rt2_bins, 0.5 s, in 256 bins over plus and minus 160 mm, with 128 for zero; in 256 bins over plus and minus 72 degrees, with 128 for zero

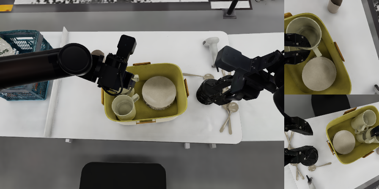R 362 -425 240, 13 31 -94, 93 -37 0, 31. L 443 -116 165, 28 -11 -95, -38 -93 0, 7. Camera 141 -202 845, 35 5 -94, -1 -100 -5

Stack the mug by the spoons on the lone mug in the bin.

0 128 128 128 128 128 128 172 128 128 107 128 128 128 255
